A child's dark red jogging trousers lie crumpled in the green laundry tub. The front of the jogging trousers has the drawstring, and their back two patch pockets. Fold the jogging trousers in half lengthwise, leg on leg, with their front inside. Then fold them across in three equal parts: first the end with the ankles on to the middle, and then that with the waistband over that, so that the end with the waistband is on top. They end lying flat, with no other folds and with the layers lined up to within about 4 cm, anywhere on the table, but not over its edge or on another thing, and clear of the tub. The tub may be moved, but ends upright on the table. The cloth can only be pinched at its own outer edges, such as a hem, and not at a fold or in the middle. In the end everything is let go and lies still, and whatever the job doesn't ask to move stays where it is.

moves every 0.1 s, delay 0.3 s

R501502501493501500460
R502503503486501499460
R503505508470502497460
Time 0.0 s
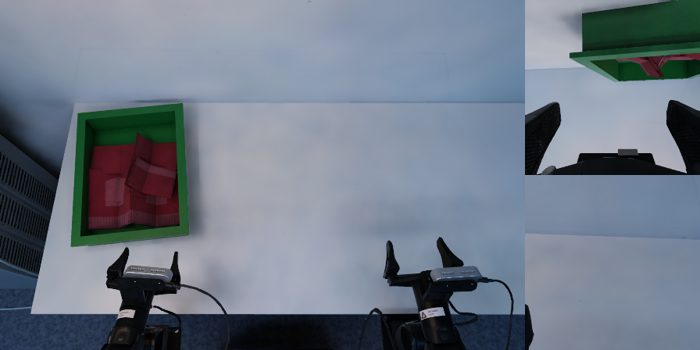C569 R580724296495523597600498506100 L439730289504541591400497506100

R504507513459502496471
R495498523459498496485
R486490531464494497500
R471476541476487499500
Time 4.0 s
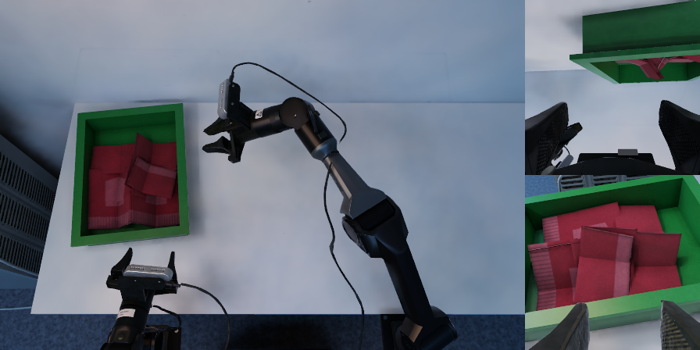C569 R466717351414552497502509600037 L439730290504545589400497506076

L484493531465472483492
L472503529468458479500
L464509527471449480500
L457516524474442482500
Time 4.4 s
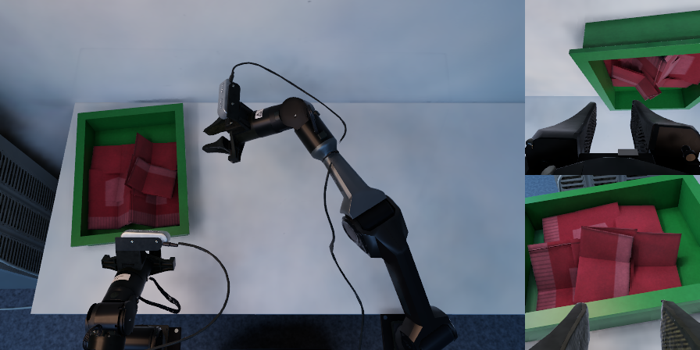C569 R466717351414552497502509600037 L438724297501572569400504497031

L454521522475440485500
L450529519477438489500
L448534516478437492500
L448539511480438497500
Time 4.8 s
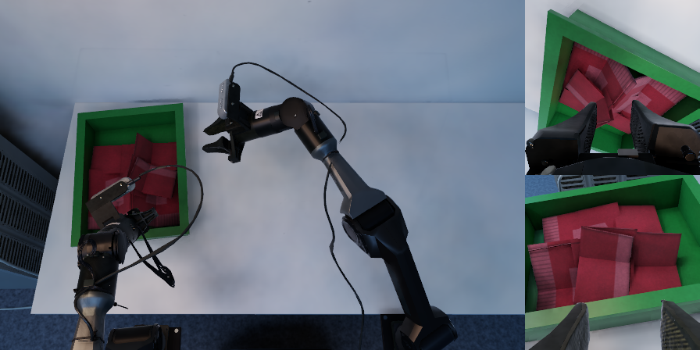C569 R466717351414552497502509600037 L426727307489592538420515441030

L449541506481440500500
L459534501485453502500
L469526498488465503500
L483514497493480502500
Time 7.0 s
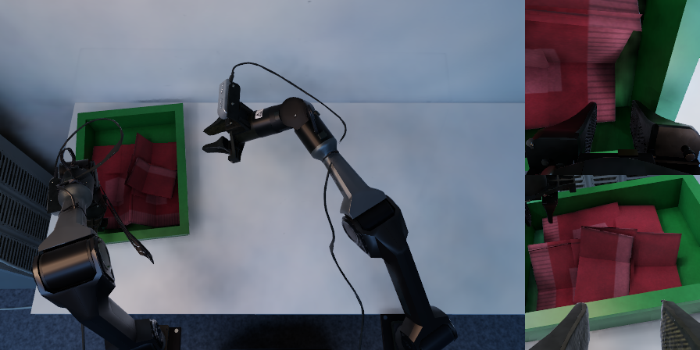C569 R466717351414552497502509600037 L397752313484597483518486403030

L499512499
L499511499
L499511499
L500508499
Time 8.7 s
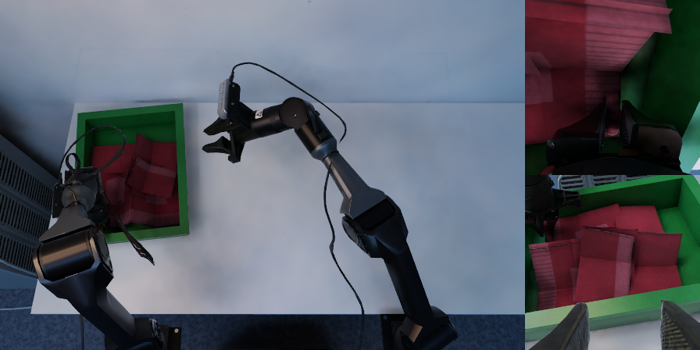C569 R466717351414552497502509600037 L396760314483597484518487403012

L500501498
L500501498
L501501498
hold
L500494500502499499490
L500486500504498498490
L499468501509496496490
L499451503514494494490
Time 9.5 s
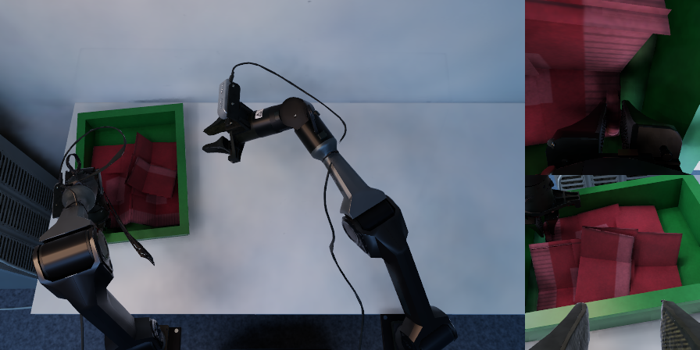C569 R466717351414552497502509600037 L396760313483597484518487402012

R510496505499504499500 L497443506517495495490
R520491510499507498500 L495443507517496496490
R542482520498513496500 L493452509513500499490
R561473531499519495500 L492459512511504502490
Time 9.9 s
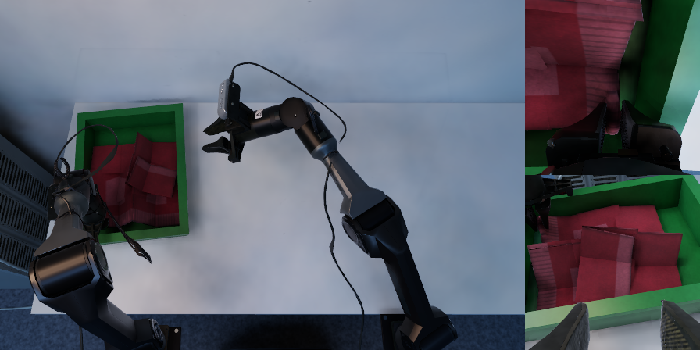C569 R466717351415552497502509600037 L397752313489599492519494402012

R576470534499524494500 L491465516509508504490
R583470532499526494500 L491467519509510505490
R585473524499526494500 L492466520509511506490
R586475517498526494500 L492465520510511507490
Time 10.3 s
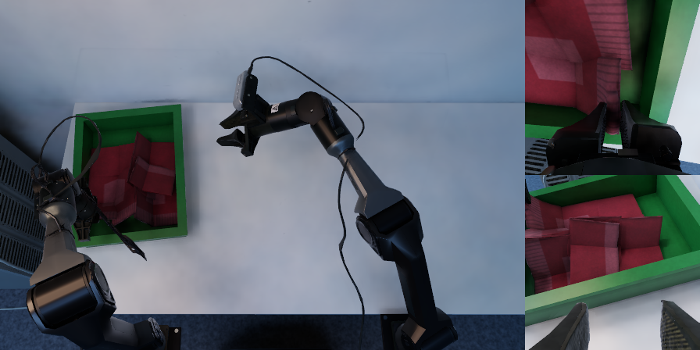C569 R478712355417555505514513598037 L397741315492600503516504401012

R587478508498526494500 L493463521511512508490
R589479502498527494500 L493461522511512508490
R589482494499527494500 L493459524511513509490
R589485488499528494500 L493458524512514510490
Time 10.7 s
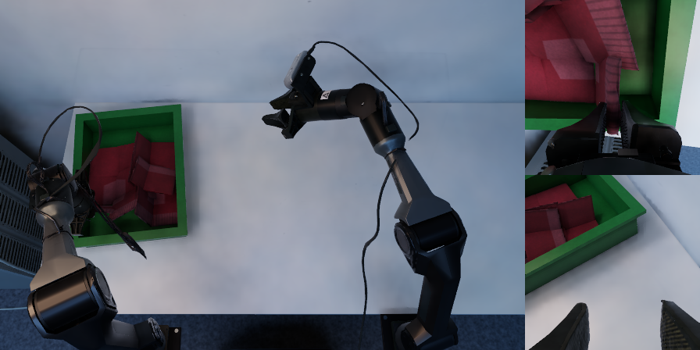C569 R505702362425561525542514590037 L397736318490599508504508400012

R587489480499528494500 L493457524512514510490
R586492475499528495500 L493456523512514510490
R584497467499529495500 L494455523511515511490
R582500462499529495500 L497457522511515510490
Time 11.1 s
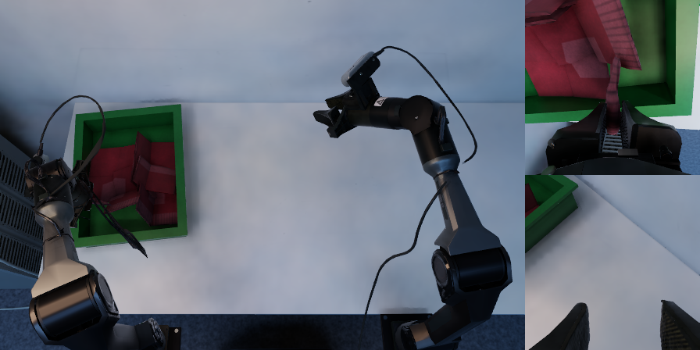C569 R533695358439566543567513573037 L397729322486598515491514401012

R577506455499530495500 L499456521511515511490
R574510450499530495500 L500455520511516511490
R568515445500531495500 L501453519511516511490
R564519442500531495500 L501452519511516511490
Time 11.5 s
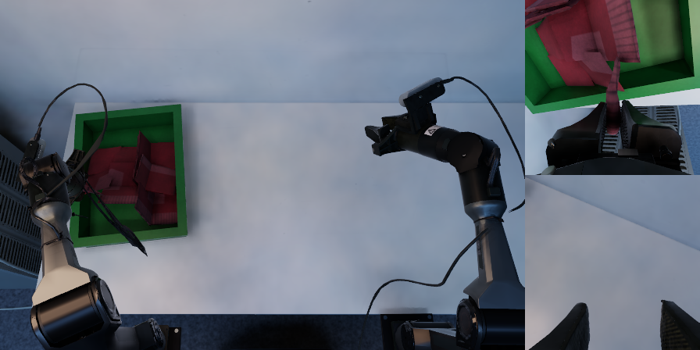C569 R560694346458570558587511549037 L395721327481595524476519405012

R558526439501531495500 L503451518511516512490
R555530437501531495500 L504451517510516512490
R549536436501532495500 L505450516510516512490
R544541436501532495500 L505449514510516512490
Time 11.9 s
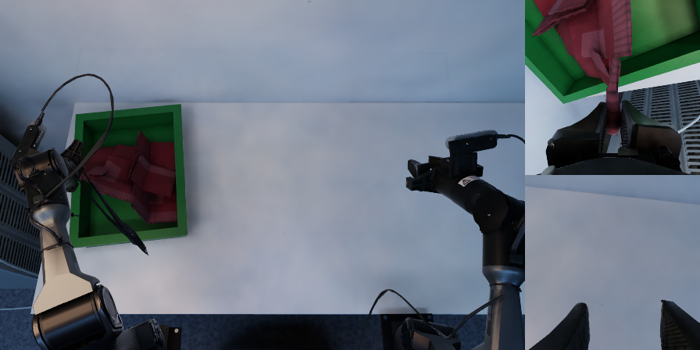C569 R581699327483573566598508517037 L395712331477591533459522412012

R537541442501529495500 L509445516511518514490
R531539449502526494500 L512442518512520515490
R522527466502518495500 L520432527514525519490
R516517479501512496500 L526422534516529522490
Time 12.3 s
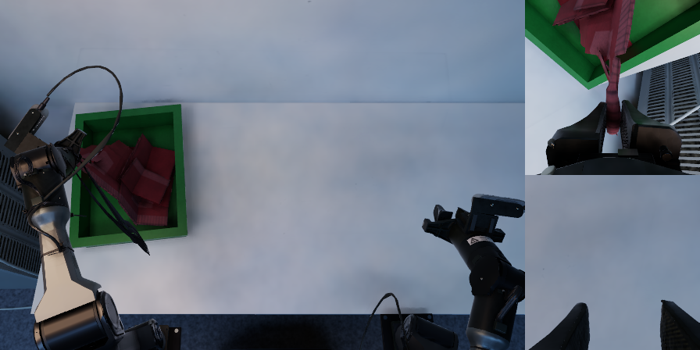C569 R595711305509573568598505482037 L396701335474586543442522421012

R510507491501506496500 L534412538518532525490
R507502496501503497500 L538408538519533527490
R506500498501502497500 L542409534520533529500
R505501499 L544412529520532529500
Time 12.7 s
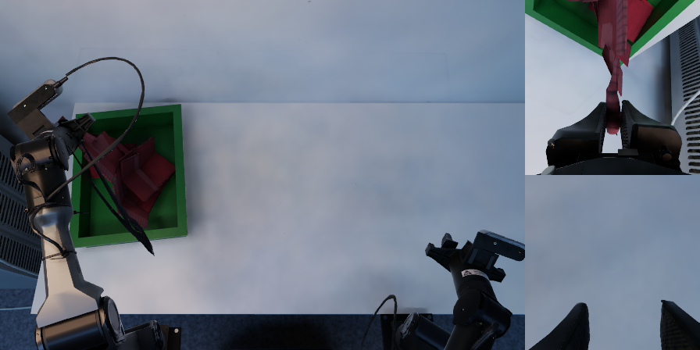C569 R600719294524572565593503463037 L403685343473577558420516442007

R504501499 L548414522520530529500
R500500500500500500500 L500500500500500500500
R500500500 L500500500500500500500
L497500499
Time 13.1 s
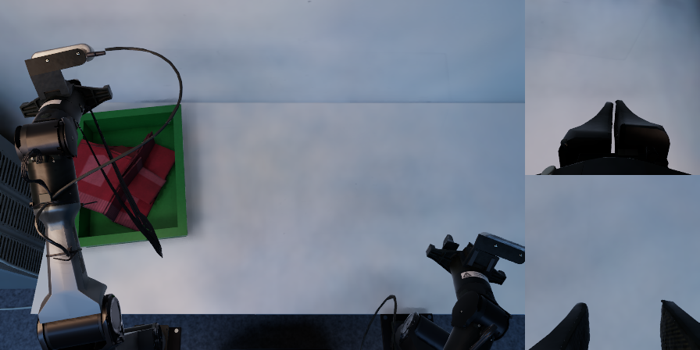C569 R601720293526571565592502462037 L416660355478557580403495477000

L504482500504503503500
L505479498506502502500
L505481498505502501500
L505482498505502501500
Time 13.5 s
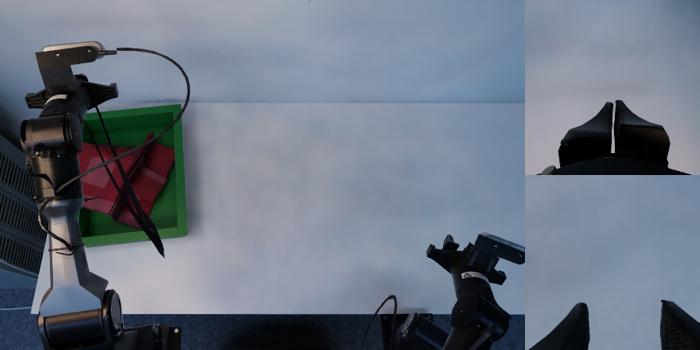C569 R601720293526571566592502461037 L416662356479558579402492480000

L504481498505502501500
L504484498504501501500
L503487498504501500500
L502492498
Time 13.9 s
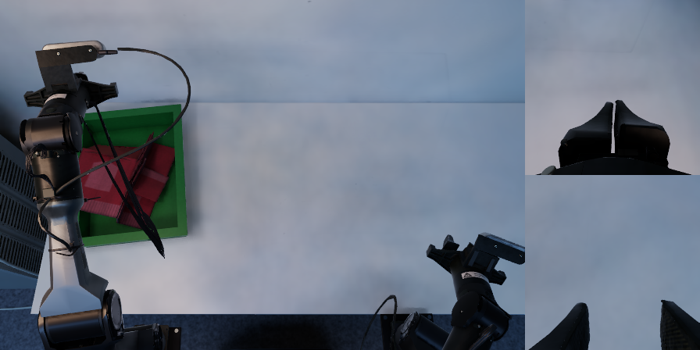C569 R601720293526571566592502461037 L416661356479557579402491481000

L500496499
hold
hold
hold
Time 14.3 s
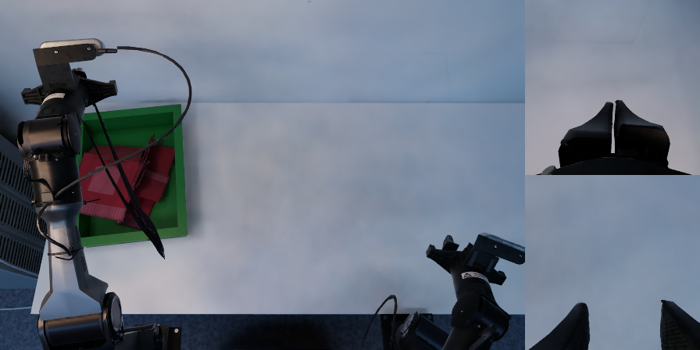C569 R601720293526571565592502462037 L417658356480554582402491482000

hold
hold
hold
hold
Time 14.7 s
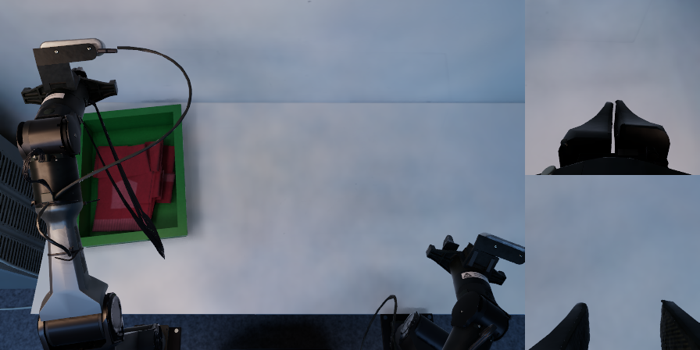C569 R601720293526571565592502462037 L418657356480554582402491482000

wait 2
R498494506500497500500
R495489512500494500500
R488477529500486501500
R481467542499480502500
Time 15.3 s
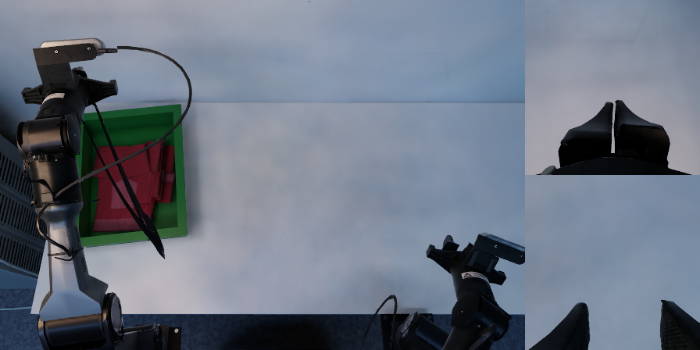C569 R601720293526571565592502462037 L418657356480554582402491482000

R472461555499474503500
R466460561500471503500
R459464564500470503500
R454468564500470503500
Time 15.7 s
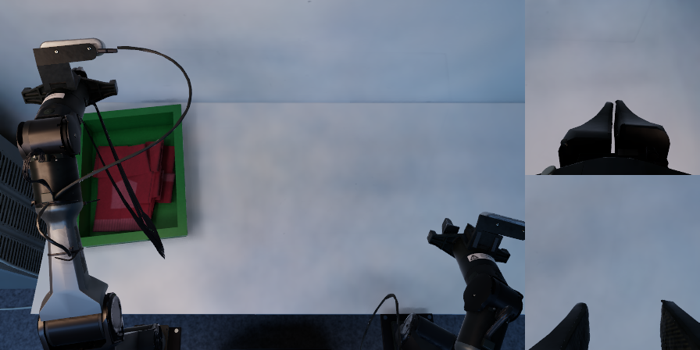C569 R598711303514572568597503477037 L418657356480554582402491482000

R448474562500470503500
R443479560501470503500
R437485556502470503500
R433488553502471503500
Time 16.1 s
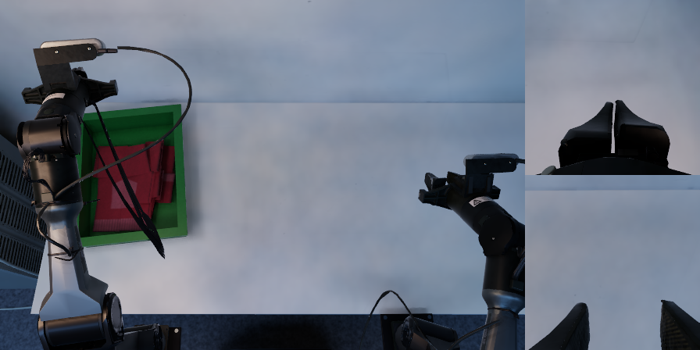C569 R585698325488572568599507510037 L418658356480554582402491482000

R428494548502471503500
R425497544502472503500
R421502536502472504500
R419505531502473504500
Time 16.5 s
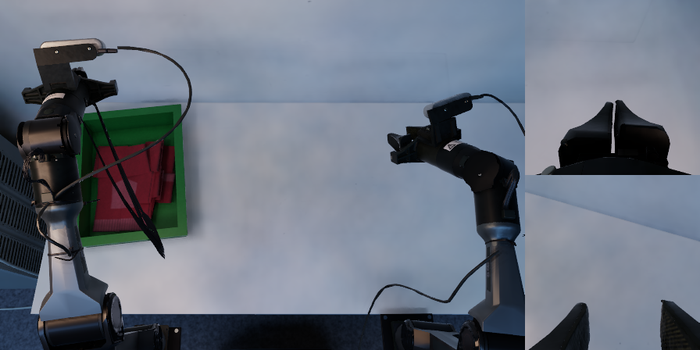C569 R565694346464570561590509543037 L418658356480554582402491482000

R417509523502473504500
R415511517503473504500
R414514509503474504500
R414516503503474505500
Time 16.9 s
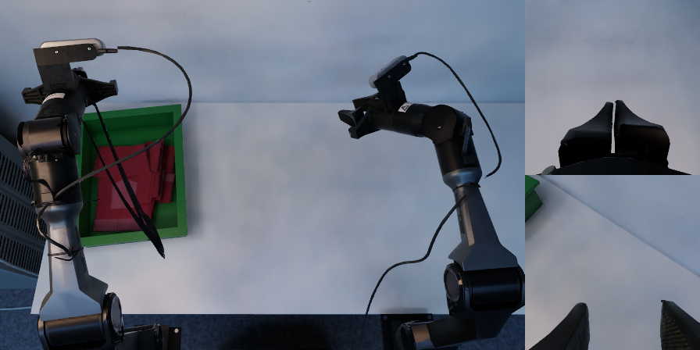C569 R540695360443567548572512568037 L418658356480554582402491482000

R414519495503475505500
R415521490503475505500
R417523482503476506500
R419524476503476506500
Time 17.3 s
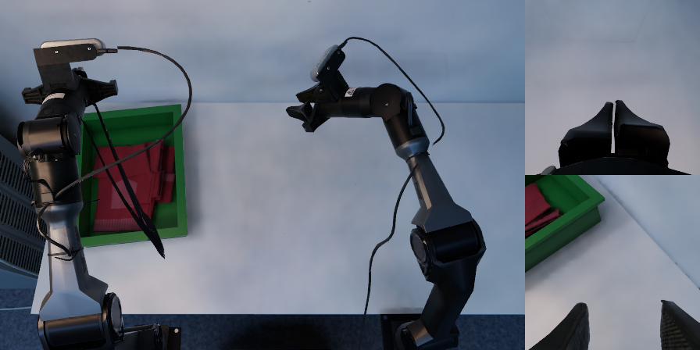C569 R512701365429563531549512587037 L418658356480554582402491482000

R424523471503477506500
R429523468503478506500
R446517471502483505500
R461512476502487504500
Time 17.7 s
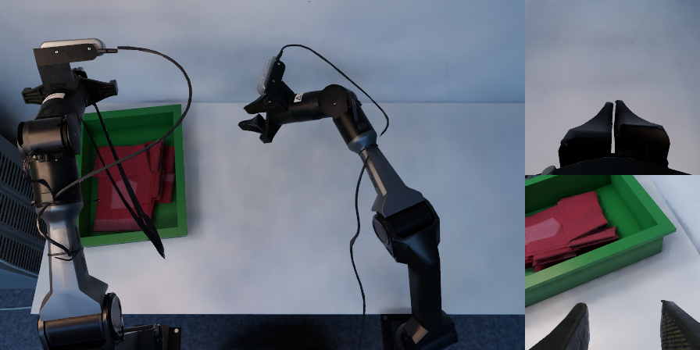C569 R485710361419557513523511597037 L418658356480554582402491482000

R478503484501493503500
R490498491501496502500
R496496495
R497496496
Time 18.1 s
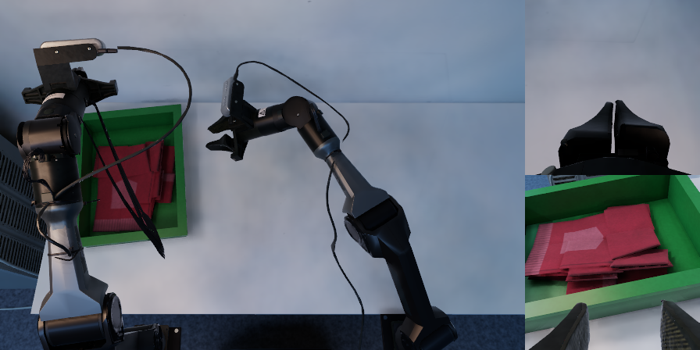C569 R467718352415553499504509599037 L418658356480554582402491482000

R498497496
R498497496
R498498497
R499498498
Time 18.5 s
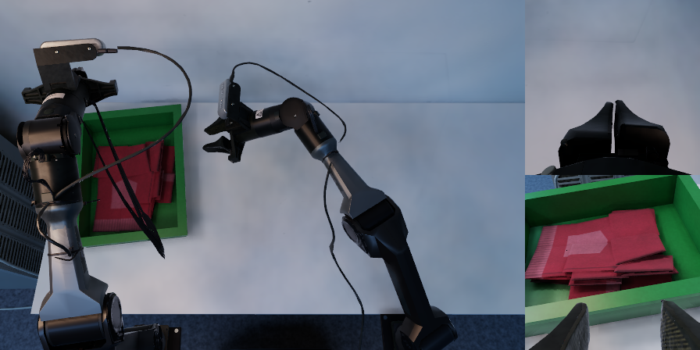C569 R466718352415552498503509600037 L418658356480554582402491482000

R499499498
hold
hold
L498508501498498498530
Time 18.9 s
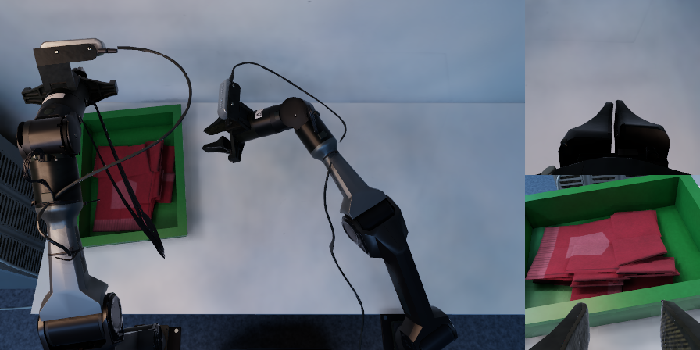C569 R466717352414552497502509600037 L418658356480554582402491482000

L495516501496496496530
L487539501490490489520
L479559501486485484500
L473579498481480480500
L471590494478477478500
R500498501 L472591486478474477500
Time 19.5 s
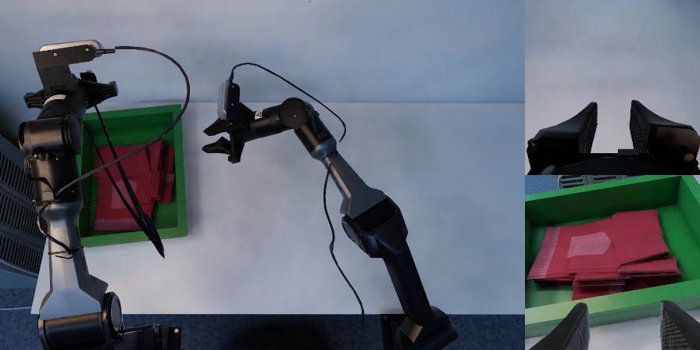C569 R466717351415552497502509600037 L416663356479558579403496477029

R500498501 L473590480478472477500
R500498500 L476587473478470477500
R500498500 L478586468478469478500
L481583460477467479500
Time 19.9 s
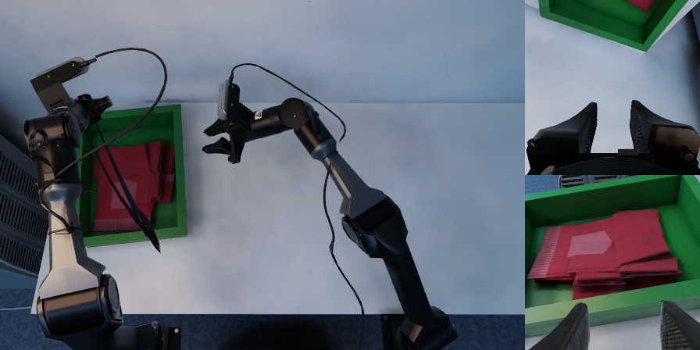C569 R466718351415552497502509600037 L407690354478578558413511452029

L484581454477465480500
L488577447476464481500
L492575443475463482500
L497568440474463484500
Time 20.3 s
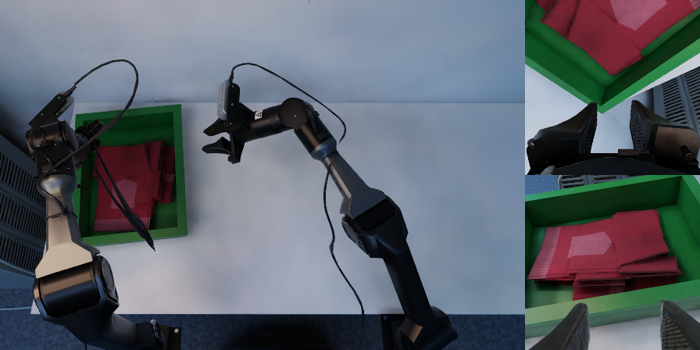C569 R466717351415552497502509600037 L399717343483594531438514423029

L500562438474463486500
L503546448479471489500
L504533459483478492500
L504518476489487495500
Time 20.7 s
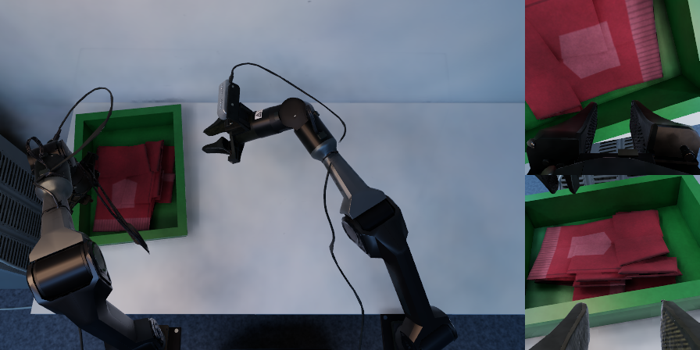C569 R466717351414552497502509600037 L396740326494600501476500403029

L503509486493493497500
L503505491496497498500
L503504492496498498500
L503504493496498498500
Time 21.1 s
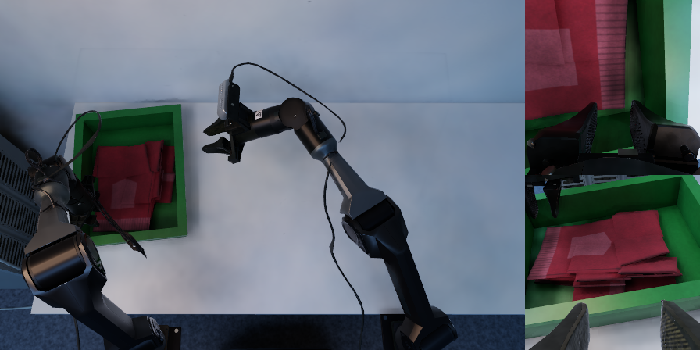C569 R466717351414552497502509600037 L396750316503599487497487401029

L502503494497498498500
L502503494497499498500
L501502496
L501501497
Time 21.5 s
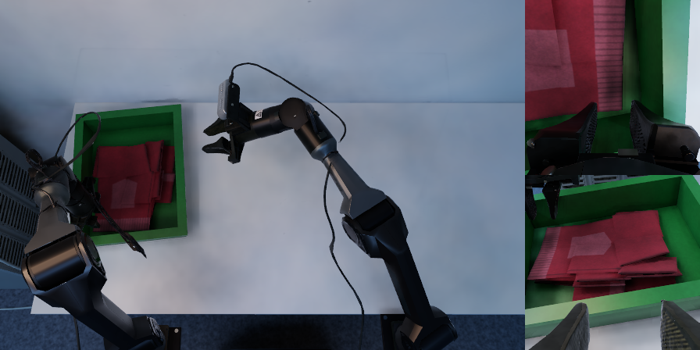C569 R466717351414552497502509600037 L396750315504599486499486401029

hold
hold
hold
hold
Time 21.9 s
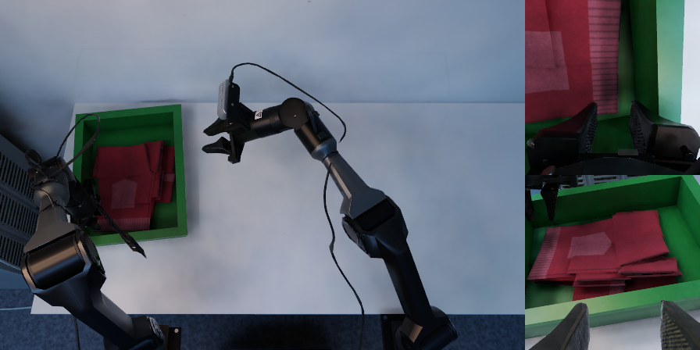C569 R466717351414552497502509600037 L396751314505599484499484401029

L500504500
L501509499
L501516499
L501519500
L500519501502500502500
L500516503
L500513504
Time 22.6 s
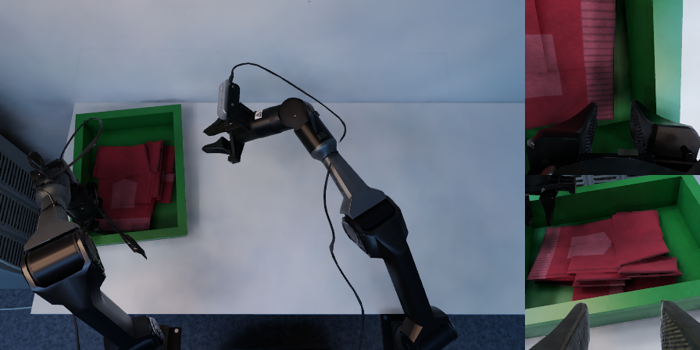C569 R466717351414552497502509600037 L397754312507598482499482402030

L500511503
L500510503
L500509503
L500508503
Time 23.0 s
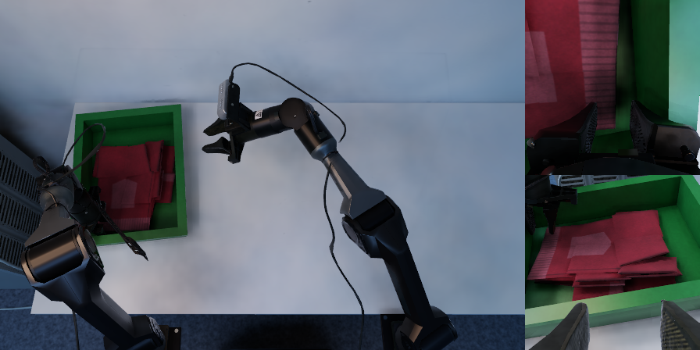C569 R466717351414552497502509600037 L397759312506598483500483401030

L500508504
L500506504501501501470
L500504504501501501470
L500502503501501501485
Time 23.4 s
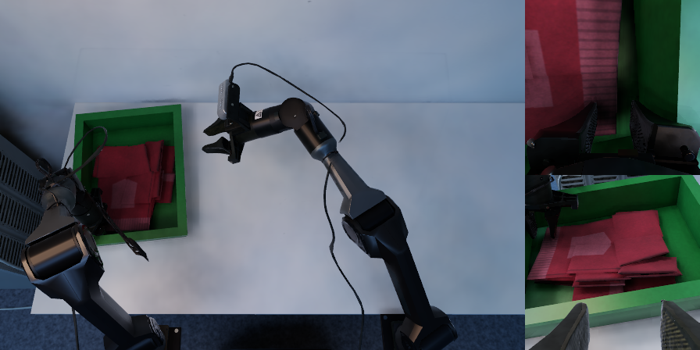C569 R466717351414552497502509600037 L397762312505598483500483401030

L500501503501501501489
L500501503501501501489
L500501503501501501489
L500501502
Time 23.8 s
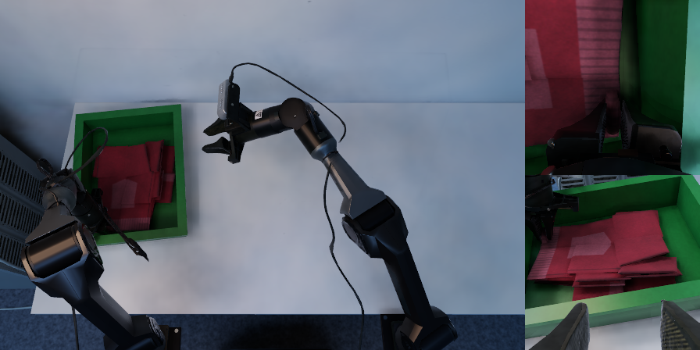C569 R466717351414552497502509600037 L397762312505598483500483401012

hold
hold
hold
L500493500502500501490
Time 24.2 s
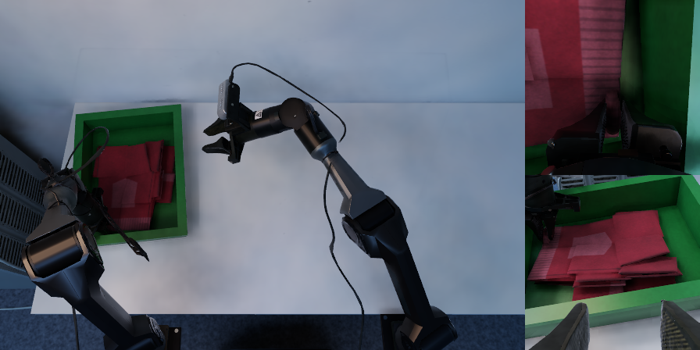C569 R466717351414552497502509600037 L397762313505599484500484401012

L500486500504501502490
R500500500 L500468501508503505490
R501500501 L498452504513504508490
R511495506499504499500 L497447506515506510490
R521491511499507498500 L498448505515507510490
R541483520498513496500 L498459508512509508490
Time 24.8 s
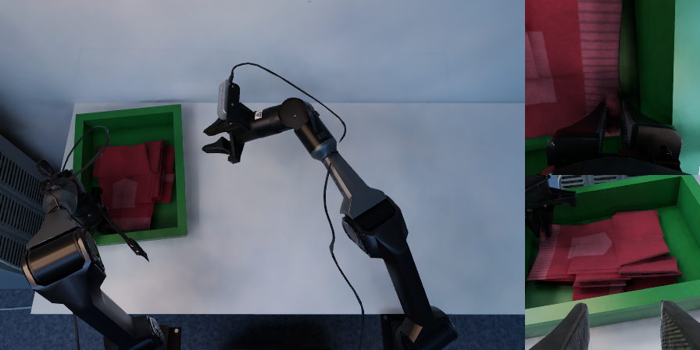C569 R466717351414552497502509600037 L397758312502599489500489401012

R559478530498518495500 L497467510509510506490
R574475532497523494500 L497473513507511506490
R581475530496524493500 L496474516507512506490
R584477522496525493500 L496472517507512506490
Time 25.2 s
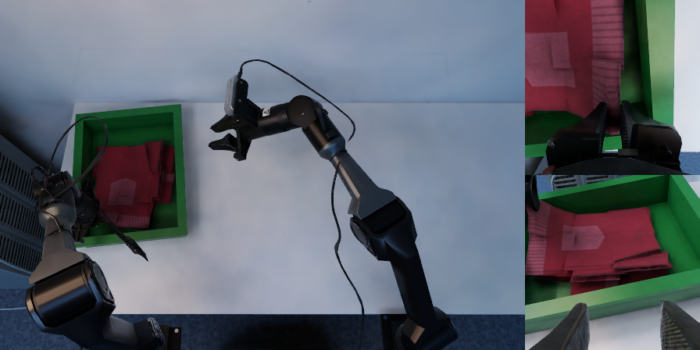C569 R473713353416553502509510599037 L397743314492600503494503400012

R585479516496525494500 L496471517507512506490
R586482508496526494500 L496470517507512506490
R587484502496526494500 L497470516506512506490
R587487494496527494500 L497469516506512507490
